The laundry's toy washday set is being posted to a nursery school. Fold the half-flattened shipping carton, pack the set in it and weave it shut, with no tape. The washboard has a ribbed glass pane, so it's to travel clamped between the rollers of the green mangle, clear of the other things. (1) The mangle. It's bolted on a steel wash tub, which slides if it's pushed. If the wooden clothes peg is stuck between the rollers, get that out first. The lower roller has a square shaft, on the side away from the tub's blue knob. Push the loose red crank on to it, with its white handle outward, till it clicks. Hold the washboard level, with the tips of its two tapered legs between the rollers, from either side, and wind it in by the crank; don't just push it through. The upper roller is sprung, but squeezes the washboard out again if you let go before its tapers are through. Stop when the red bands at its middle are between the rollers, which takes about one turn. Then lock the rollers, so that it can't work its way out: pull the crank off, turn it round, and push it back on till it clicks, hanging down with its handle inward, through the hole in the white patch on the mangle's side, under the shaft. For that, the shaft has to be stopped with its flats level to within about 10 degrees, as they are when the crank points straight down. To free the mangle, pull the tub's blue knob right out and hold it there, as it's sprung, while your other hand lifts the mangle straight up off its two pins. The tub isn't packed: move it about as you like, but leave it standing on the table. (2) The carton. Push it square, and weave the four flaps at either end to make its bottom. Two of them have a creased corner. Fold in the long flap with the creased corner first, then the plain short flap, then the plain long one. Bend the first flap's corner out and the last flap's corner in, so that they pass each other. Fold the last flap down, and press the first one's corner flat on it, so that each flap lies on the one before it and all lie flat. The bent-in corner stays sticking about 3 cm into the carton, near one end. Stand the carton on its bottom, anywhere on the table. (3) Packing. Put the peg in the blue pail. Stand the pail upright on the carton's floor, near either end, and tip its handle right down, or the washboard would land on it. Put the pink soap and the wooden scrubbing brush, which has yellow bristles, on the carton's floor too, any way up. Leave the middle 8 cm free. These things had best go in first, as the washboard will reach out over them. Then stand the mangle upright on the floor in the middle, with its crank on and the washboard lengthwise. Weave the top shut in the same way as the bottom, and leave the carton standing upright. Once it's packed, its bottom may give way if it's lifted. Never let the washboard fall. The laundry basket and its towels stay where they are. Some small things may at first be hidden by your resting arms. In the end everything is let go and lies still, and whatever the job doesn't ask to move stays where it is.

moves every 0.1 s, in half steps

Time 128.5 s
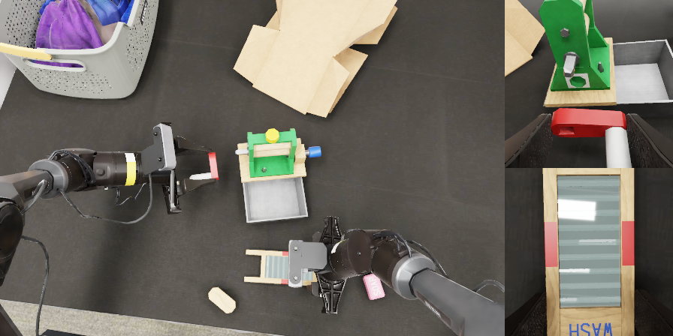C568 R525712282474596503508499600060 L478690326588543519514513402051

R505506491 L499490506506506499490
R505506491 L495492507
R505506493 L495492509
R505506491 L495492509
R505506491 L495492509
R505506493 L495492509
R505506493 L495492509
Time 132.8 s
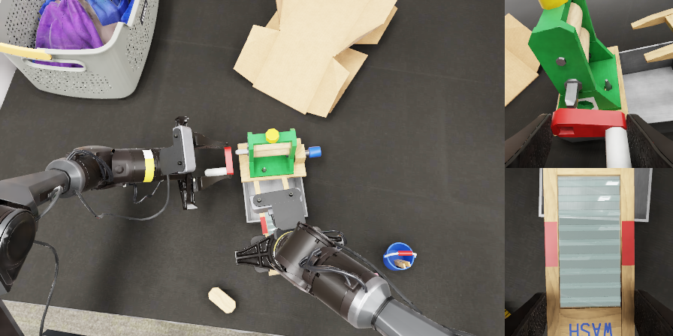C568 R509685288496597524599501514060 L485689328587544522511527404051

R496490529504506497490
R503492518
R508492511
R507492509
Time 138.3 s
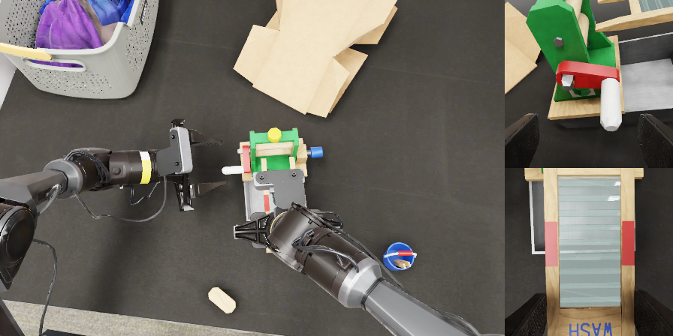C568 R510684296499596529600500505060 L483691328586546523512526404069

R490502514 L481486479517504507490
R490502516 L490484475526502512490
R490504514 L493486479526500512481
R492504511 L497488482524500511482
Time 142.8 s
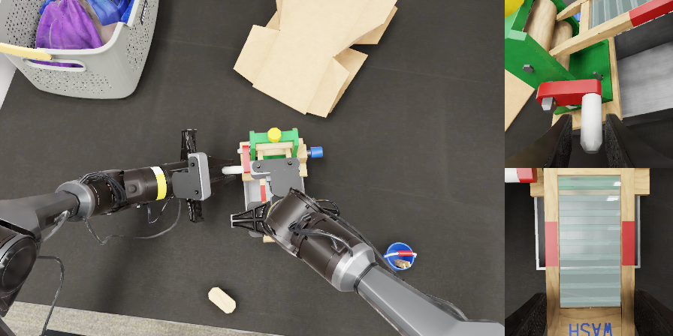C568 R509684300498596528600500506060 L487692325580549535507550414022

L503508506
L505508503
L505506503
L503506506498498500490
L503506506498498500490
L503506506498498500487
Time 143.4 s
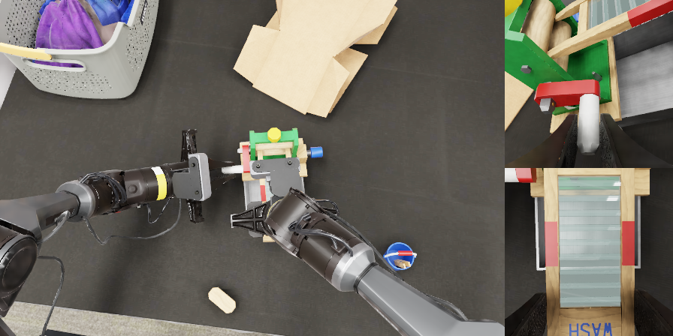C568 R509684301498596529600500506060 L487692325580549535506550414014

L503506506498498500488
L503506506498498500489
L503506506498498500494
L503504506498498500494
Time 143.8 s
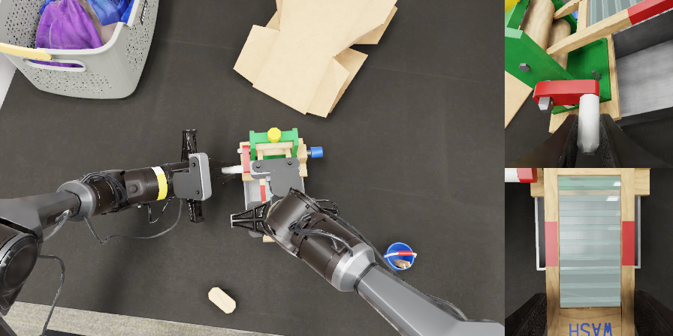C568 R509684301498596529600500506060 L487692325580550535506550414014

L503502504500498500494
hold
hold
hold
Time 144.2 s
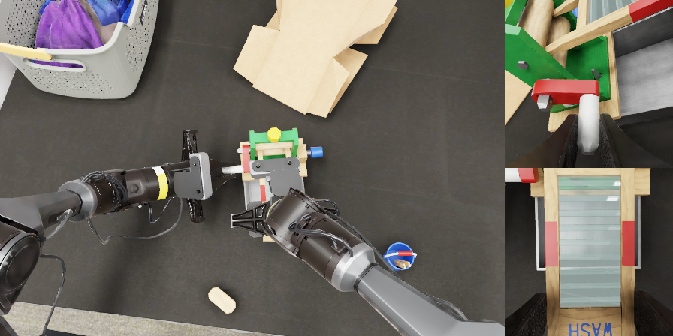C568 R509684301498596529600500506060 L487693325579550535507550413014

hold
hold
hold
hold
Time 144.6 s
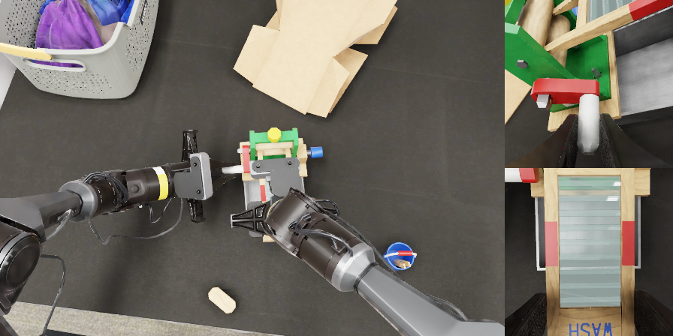C568 R509684301498596529600500506060 L487693325579550535507550414014

hold
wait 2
R500502498 L500490500
R500504498 L500482498
R500504500 L500474498
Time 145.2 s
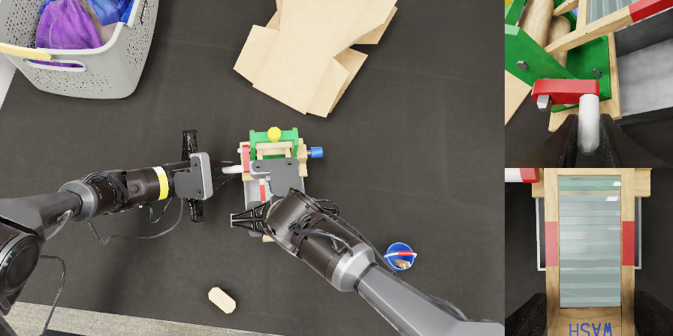C568 R508684301498596529600501506060 L487692325579550535507550414014

R500504498 L500466500
R501504504 L499464504
R502504510 L500462510
R502504514 L499462518
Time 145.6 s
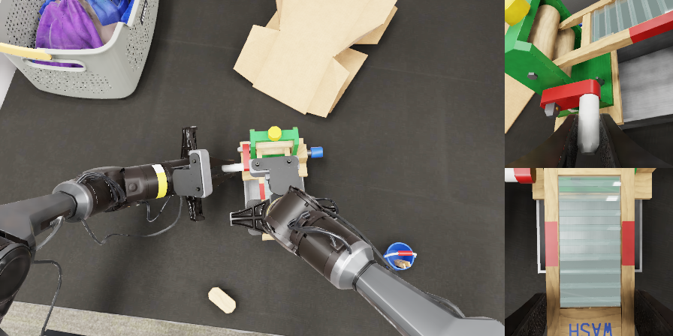C568 R508685302498596529600500506060 L488689325579551535507549413014

R500502514 L497460523
R500500510 L497466523
R499498506 L495472523
R501498504 L495478523
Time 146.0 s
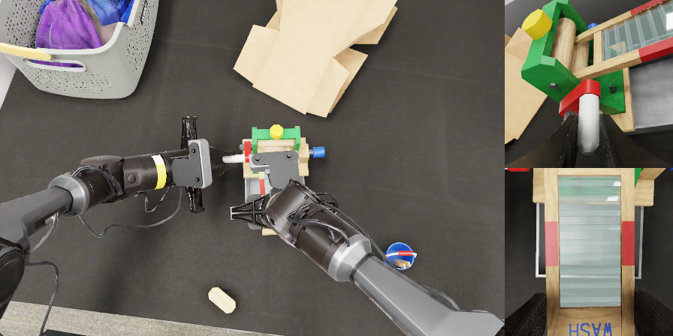C568 R508685304498596529600500505060 L488684328580549534506550414014

R501498506 L493482523
R499498506 L492486528
R497498507 L493490531
R497498509 L491498534
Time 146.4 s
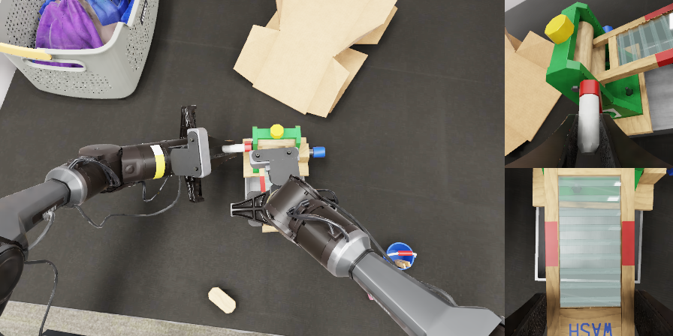C568 R508685305498596529600500505060 L488681332580549535506551414014

R497498509 L491502536
R497498509 L491510536
R497498509 L491518534
R497498509 L491524532494496503490
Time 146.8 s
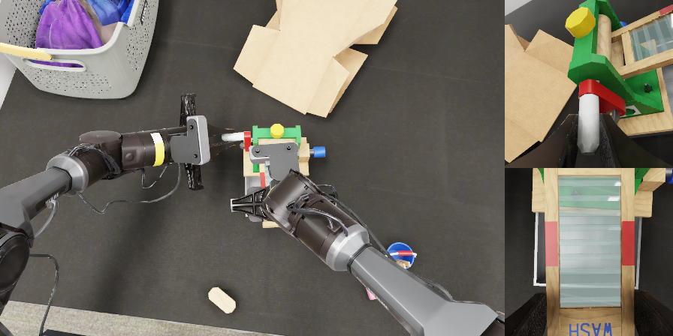C568 R508685307498596529600500505060 L488681337580548535506552415014

R495498509 L490530530494496503490
R495498509 L490538526494496503490
R495498507 L489542520494498503490
R495500507 L488548514494498503490
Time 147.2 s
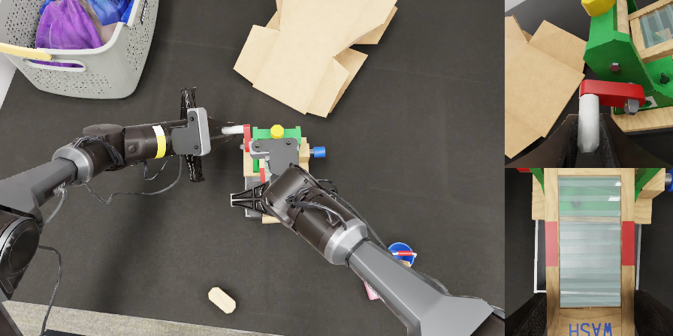C568 R508685309499596529600500505060 L487684341580548536507552415014

R495500509 L489550510
R495498507 L490552502
R495498507 L491552495
R495498507 L492548487
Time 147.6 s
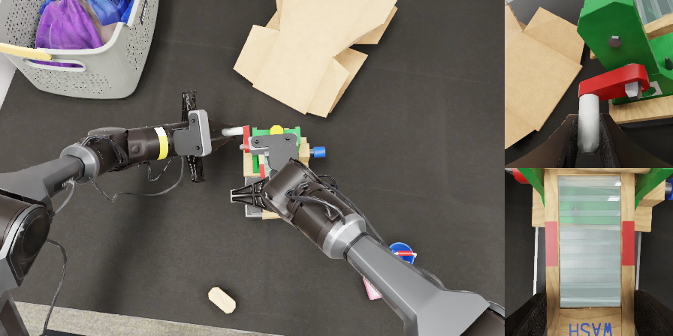C568 R508685311499596529600500506060 L487690343580548537509551414014

R495498507 L493548481
R495498507 L494548475
R495498509 L495546468497502505490
R495498507 L496542460497502505490
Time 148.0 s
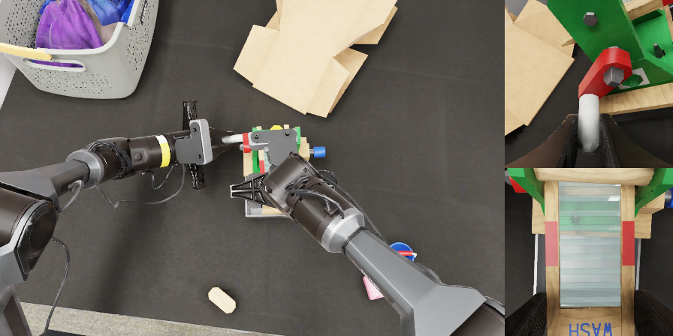C568 R508685313499596529600500506060 L487695341579548537509551414014

R493498507 L498536458497504505490
R495498507 L497528456
R495498505 L499520456
R495498505 L499512456
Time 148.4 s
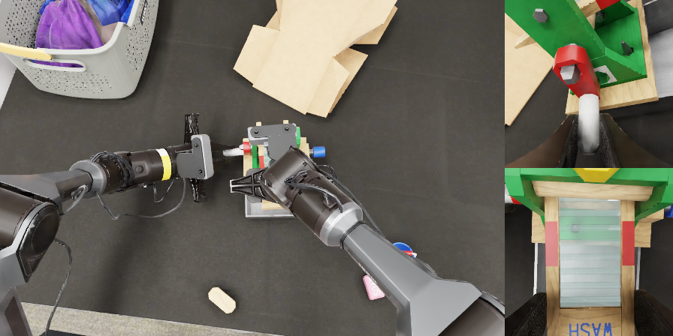C568 R508685315499596529600500506060 L487698335579549536508551414014

R495498505 L497506456
R495498505 L498500458
R495498505 L498496458
R494498503500500500514 L498490462
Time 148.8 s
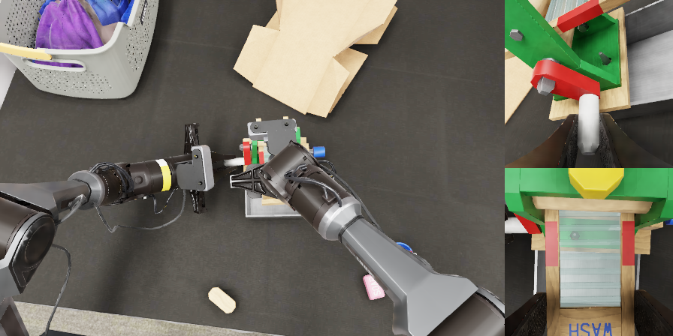C568 R508685317499596529600500506060 L488697331579549536508551414014

R494498503500500500508 L499486466
R496498503498500500521 L497480470
R498502500498500500516 L498478474
R500482488496500499508 L497474480
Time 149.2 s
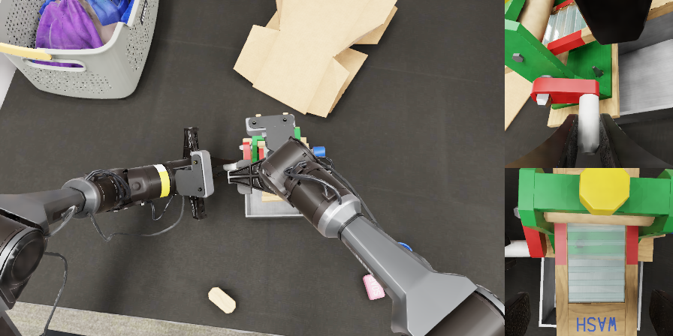C568 R507683318497595531600501506084 L488693327579549536508551414014

R505460479 L498470484
R523444466 L497470492
R539438454 L495472497
R538450456 L496478499
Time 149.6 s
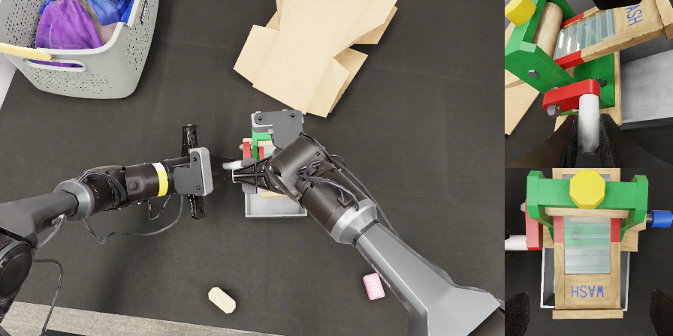C568 R510674315497595531600501506084 L488689326579550536508550414014

R546460455 L495478505
R552468454493500497500 L495480507
R554470453493502495500 L495480509
R543478463493502497500 L495482509
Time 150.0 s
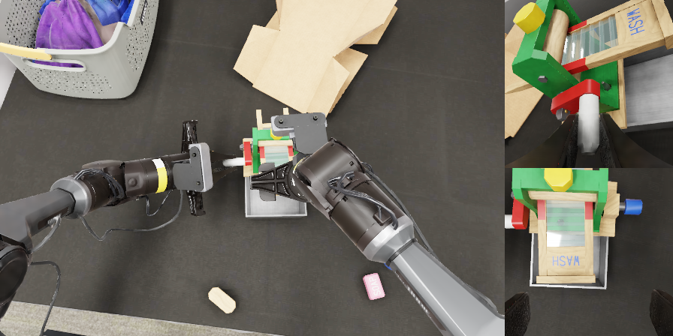C568 R516666310497595531600501506084 L488686327579550535507550413014

R526492474493500497500 L494480515
R515502481493500497500 L493476521
R509508482493500497500 L495480517
R508508485493500497500 L493482523
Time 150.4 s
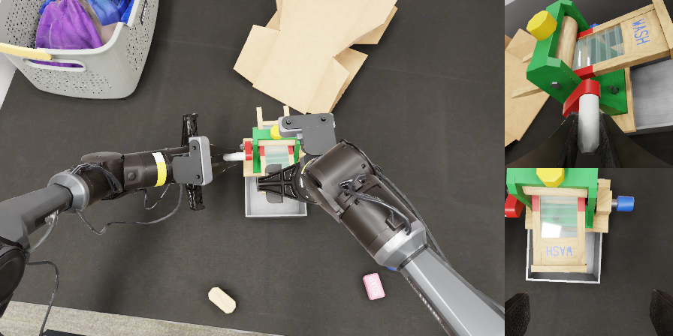C568 R518665309497595531600501506084 L488684328580550534506550414014

R508508485495500497500 L492486526
R508506487495502497500 L492488526
R508506487495502497500 L493494517
R506506487 L492500515
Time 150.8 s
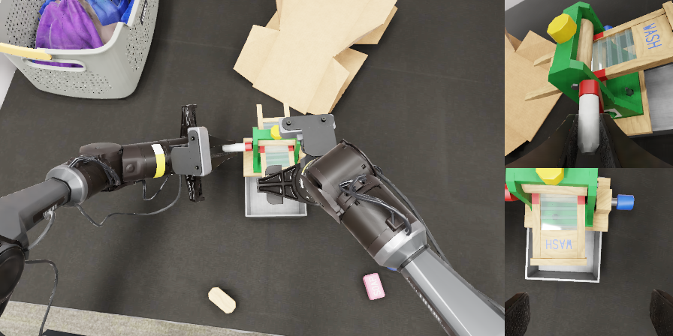C568 R518665309497595531600501507084 L488682332580549535506551414014

R506506487 L493502517
R506506487 L491504520
R506506487 L493504517
R506506487 L492506511
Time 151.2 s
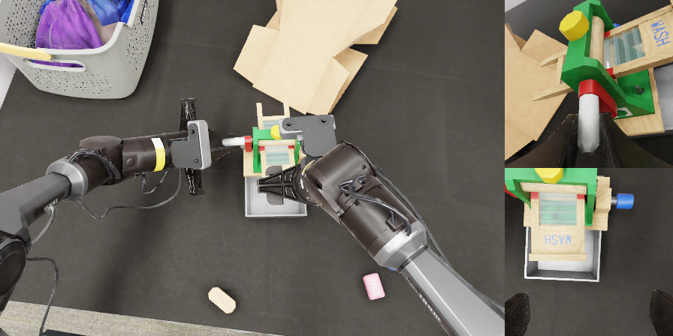C568 R518666309497595530600501506084 L488681334580549535506551414014

R506504489 L493508505
R505502493 L492508503
R504500497 L492508503
L492508501
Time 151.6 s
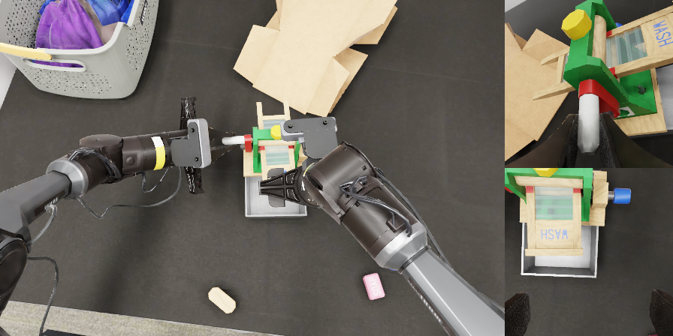C568 R519666308498596529600500506084 L488681335580549535507551414014

L492508501
L494508501
L494508501
L492508501
L492508501
L494508501
L494508501
L494508501
L492508501
L492508501
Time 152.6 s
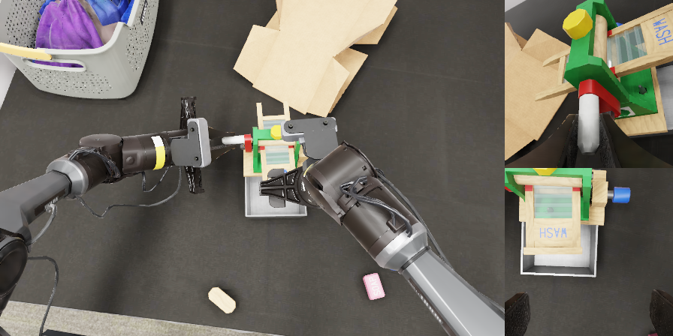C568 R519666307498596529600500506084 L488681335580549535507551414014

L494508501
L494506499
L494506499
L494508499
L494508499
L494508499
L494506499
L494506499
L494508499
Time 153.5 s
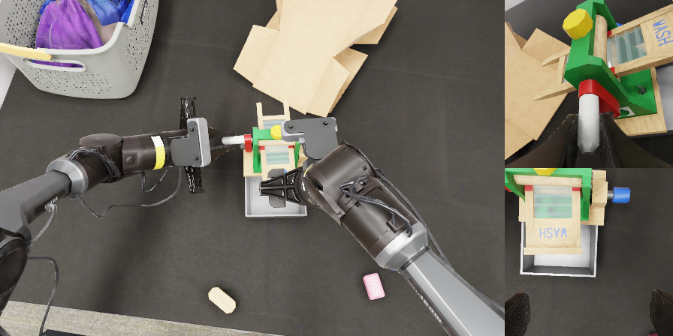C568 R519666307498596529600500506084 L488681335580549535507550414014

L494506501
L494506501
L494506501
L494510501498506512490
L494512503499512522490
L492512503499510520490
L490514503498504514490
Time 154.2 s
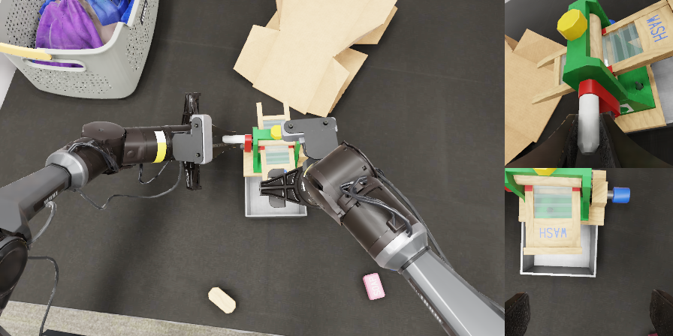C568 R519666307498596529600500506084 L488680335579554530499551414014

L486514502497500509490
L482514501499498506490
L476516500
L468516501
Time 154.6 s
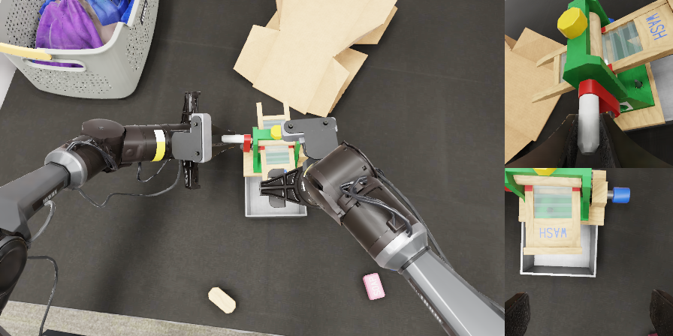C568 R519666307498596529600500506084 L487680335578554530498550413014

L462516500
L457516498499498506490
L465516497501498508490
L469516497501500508490
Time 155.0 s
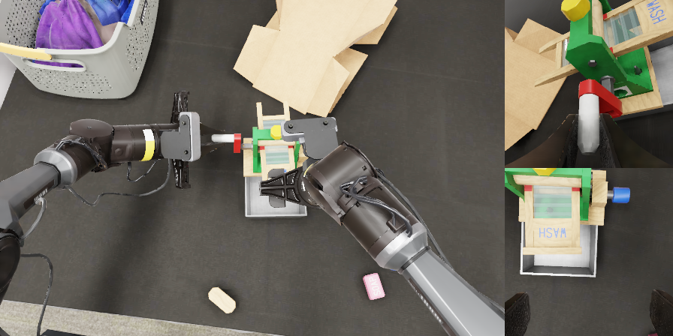C568 R519666307498596529600500506084 L483681336578555530499549413014

L473512494501500506490
L473508496
L475504496
L477500495
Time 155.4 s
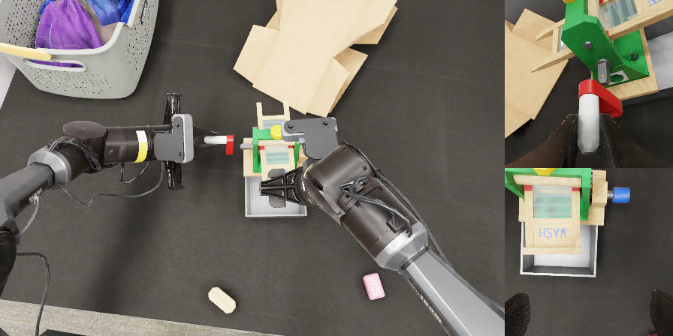C568 R519666307498596529600500506084 L479683336577556531499549413014

L481500495
L487500494
L493500493
L495500493
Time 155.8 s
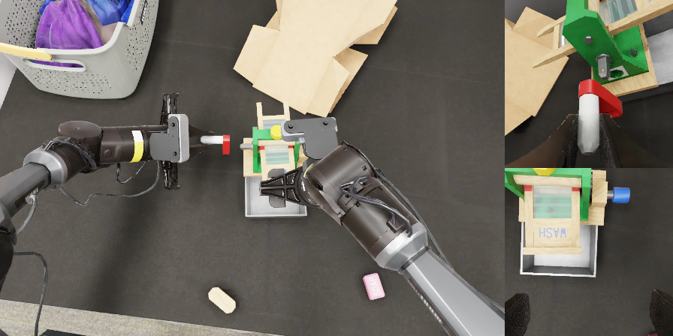C568 R519666307498596529600500506084 L478683336577556531499549413014

L495500493
L495500493
L495500495
L495500495
L495500495
L495500495
L495500495
L495500495
L495500495
L495500497
L498500498
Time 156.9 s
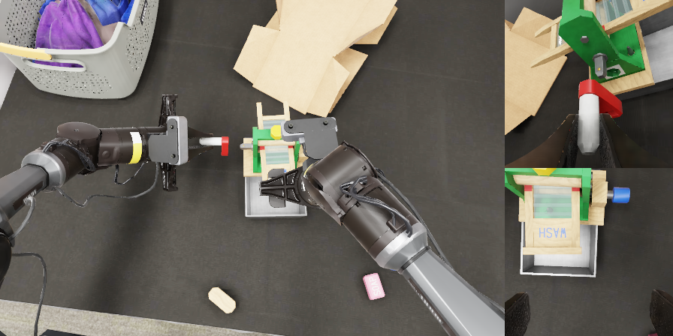C568 R519666307498596529600500506084 L478683335577556531498550413014

hold
hold
R494482473501476508490 L514482472506508499490
R488466447504454514490 L527464441512516496490
R480452432511434521481 L539452421517522493490
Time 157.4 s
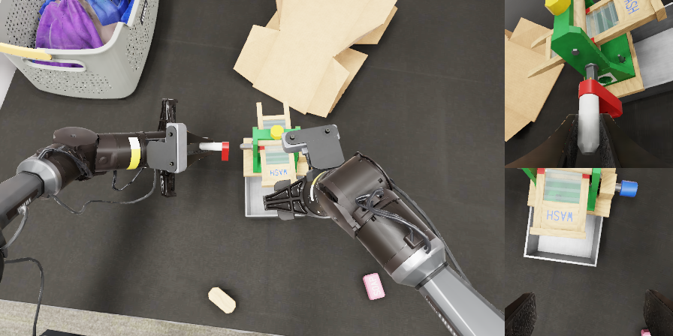C568 R520663302492595529598502520071 L479679330578555529494553415014

R473446431514426526481 L550446414521526489490
R474446433522424527481 L550444414522526486490
R474446433528424526488 L548442416524526486490
R472444434536428527495 L548442416524526486490
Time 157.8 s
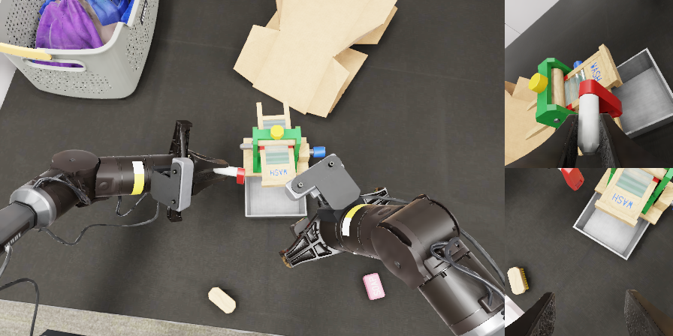C568 R517654289466589529580511559048 L486670315585547523484565425014

R472444435540430526500 L548444416524526486490
R472440434544438524500 L548444416526526484490
R474438433546444523500 L548444414526528482490
R479456457531466518500 L546442414528528482490
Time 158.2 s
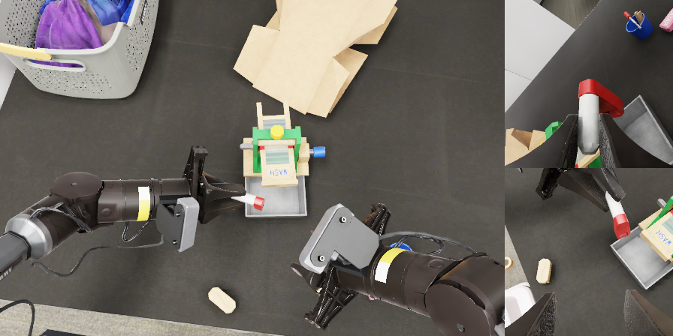C568 R514646277445577532554502584047 L494662301592537515478577440014

R483474482518482511500 L546442414527528480490
R488488500507496507500 L546442414523528480490
R490492503503498506500 L546444414520528483490
R490492503 L532462445512518488490
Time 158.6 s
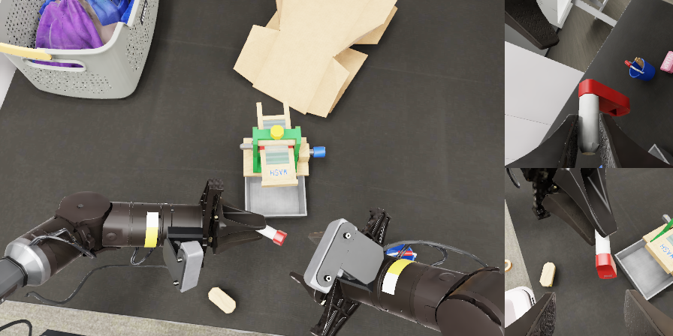C568 R514644276442575533550500587047 L501653287596528503477586455014

R490492503 L516480473505508493490
R490494503 L507492495
R492494503 L504496499
R492494503 L504496499
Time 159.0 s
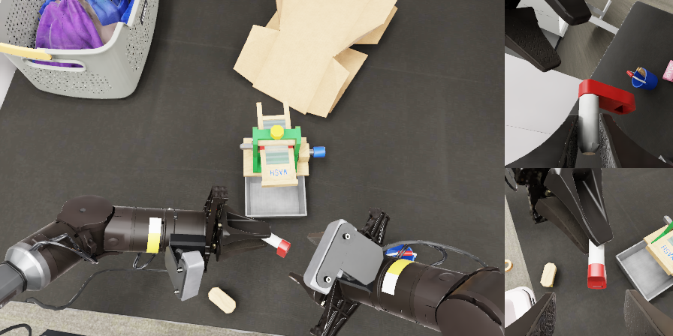C568 R514644276442575533549500587047 L502651285596526501477588458014

R492494503 L504496499
R492494503 L504496499
R492494503 L504496499
R493494505 L504496499
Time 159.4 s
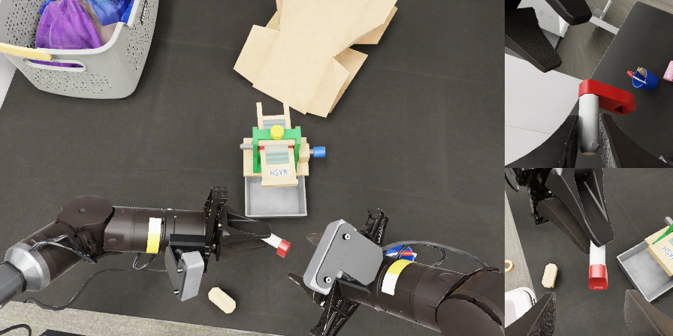C568 R513644276441574532549500587047 L502651285596526501477588458014

R495494505 L504498499
R495494505 L504498501
R495494505
R495496505
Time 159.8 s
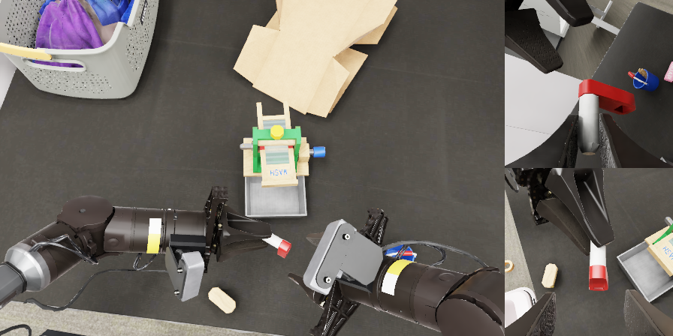C568 R513644276441574532549500587047 L502651284597526501477588458014

R495496505
R495496505
R497496505
R496496503
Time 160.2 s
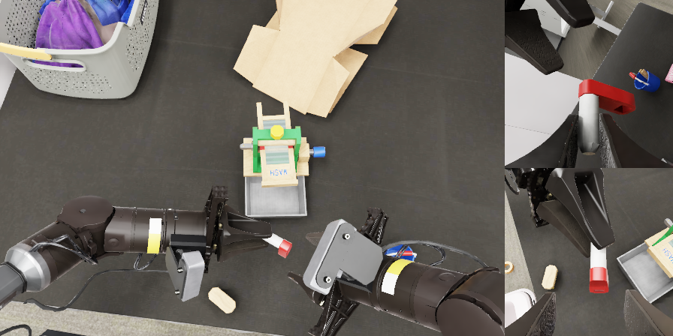C568 R513644276441574533549500587047 L502651284597525502478588457014

R496498503
R496498503
R497498505
R496498503
R496498503
R496498503
R496498503
R496498503
R490514512506502499500
R485528519512502496500
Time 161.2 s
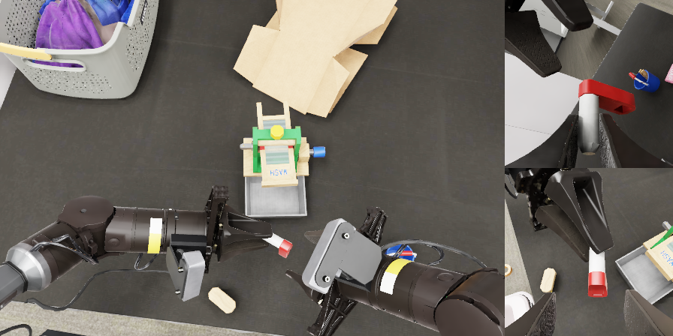C568 R512644277440572535549499587047 L502651284597525502478587457014

R483536521513502494500
R487536522511502492500
R495526517507502495500
R494520515
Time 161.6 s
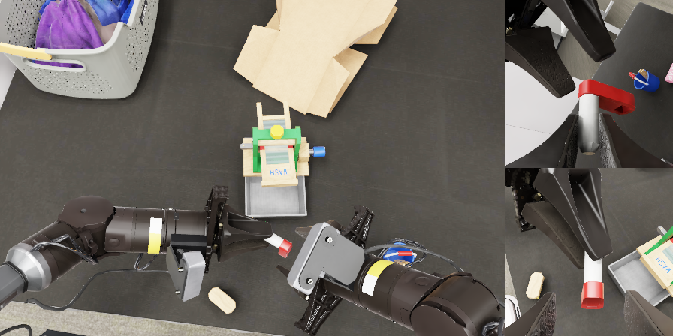C568 R510649279442572539550493587047 L502651285597525502478587457014

R492518511
R492520511
R491520509
R491520509
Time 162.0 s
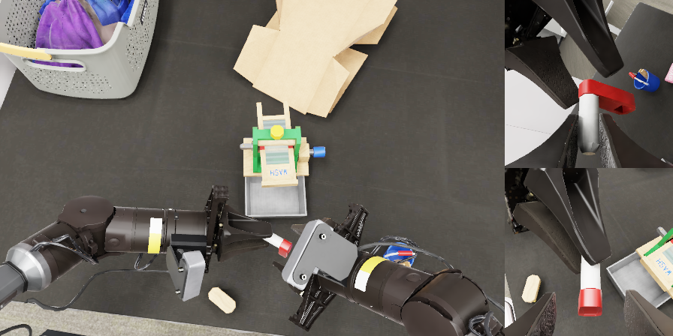C568 R509651281442571540550492586047 L502651285597525502478587457014

R491516507
R493516507
R495512505500500498494
R496510503500500498494
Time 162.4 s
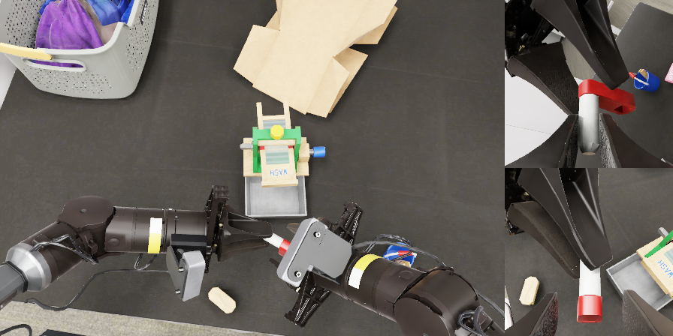C568 R508652282442571540550492586043 L502651285597525502478587457014

R498508502
R500508502
R500506502
R500506502
R500506502500500498490
R498506500500498498490
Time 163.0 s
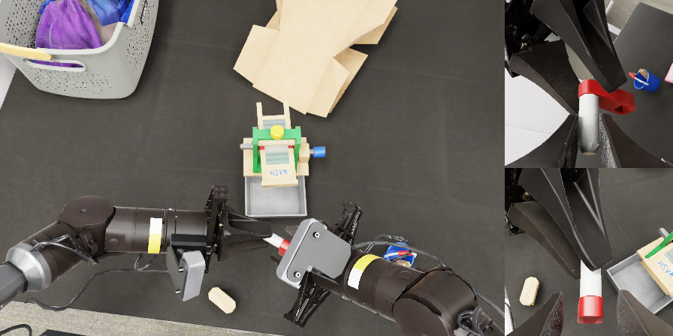C568 R507652282442571540550492586035 L502651285597525502478587457014

R498506500500498498482
R500506502500500498486
R500506502500500498494
R500506502
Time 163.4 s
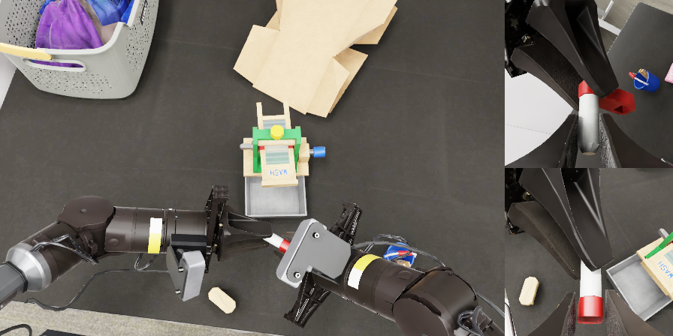C568 R507652282442571540550492586019 L502651285597525502478587457014

R500506502
R500506502
R500506500498500498491
R500506500500500498491
R500504500500500498488
R500504502500500498493
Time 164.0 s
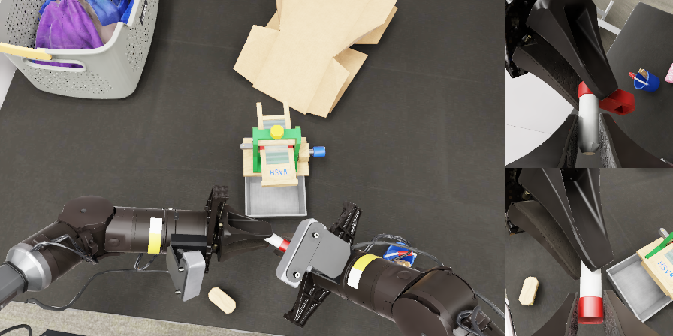C568 R507652282442571540550492586016 L502651285597525502478587457013

R500504500500500498493
R500504500500500498493
R500504500
R500504500
R500504500
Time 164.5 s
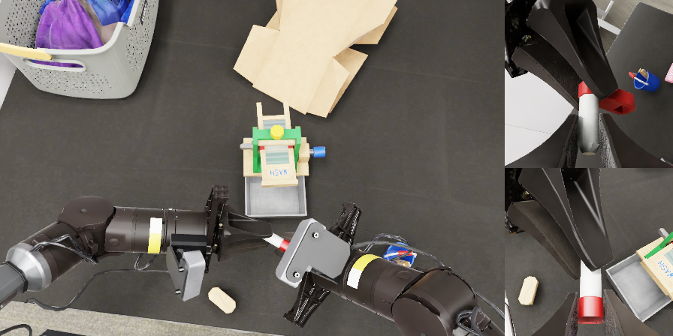C568 R507653282443571540550491586016 L502651285597525502478587457013

R498504500
hold
hold
hold
hold
